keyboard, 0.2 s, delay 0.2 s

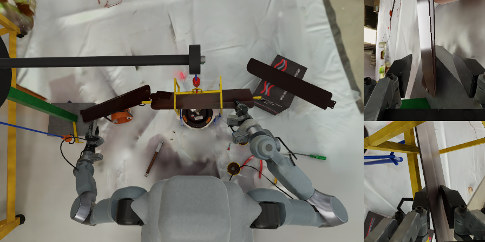R 173 1132 309, -24 57 79, 2 -81 59, 16. L -631 1471 263, -3 37 93, 27 90 -35, 49. Camera 1591, -6 98 19, 100 6 0

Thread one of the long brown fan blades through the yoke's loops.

R> f12 s12 x1
